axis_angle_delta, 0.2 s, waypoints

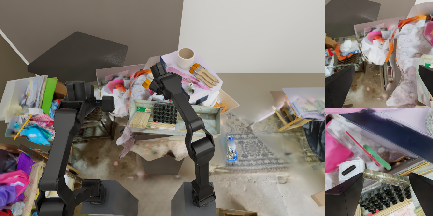R 437 -92 115, 45 -17 -88, -50 -86 -9, 57. L 352 236 190, 73 1 -68, 1 -100 -1, 86. Camera -82 -47 864, 51 0 -86, 2 -100 1

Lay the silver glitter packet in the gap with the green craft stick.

right position: 4.9 0.9 -3.2; rotation: 0.31 -0.31 -0.90 9.8; gripper: 5.2
left position: 0.0 0.0 0.0
